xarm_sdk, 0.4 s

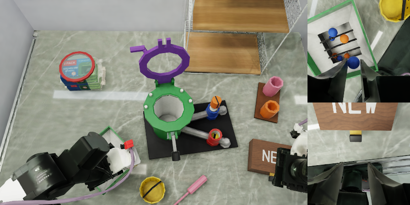R 132 -344 108, 24 -4 -97, -16 -99 0, 44. L 136 156 141, 27 -40 -88, -90 -42 -9, 21. Camera 6 -4 869, 43 5 -90, 5 -100 -3
right.set_servo_cartesian([131.6, -343.7, 107.7, 180.0, -13.9, -9.1])
right.set_gripper_position(438)
left.set_servo_cartesian([135.9, 155.7, 141.4, -174.1, -28.1, -67.9])
left.set_gripper_position(206)

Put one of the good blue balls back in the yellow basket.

right.set_gripper_position(445)
left.set_servo_cartesian([117.6, 118.2, 162.6, -172.1, -18.3, -89.6])
left.set_gripper_position(183)
